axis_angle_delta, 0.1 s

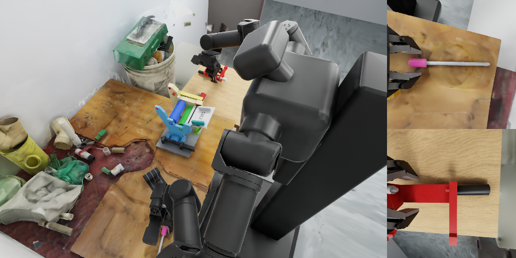R 354 -529 2, -23 -40 -89, -11 -89 43, 57. L 204 390 37, -9 21 -97, 97 25 -4, 38. Camera -1 540 1028, 25 -52 -82, -90 -44 0

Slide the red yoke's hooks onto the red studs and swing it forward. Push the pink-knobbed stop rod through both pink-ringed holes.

right position: -0.1 -0.1 -0.6; gripper: 5.6
left position: -0.1 0.2 -0.6; rotation: 0.89 0.43 -0.14 0.1; gripper: 3.7
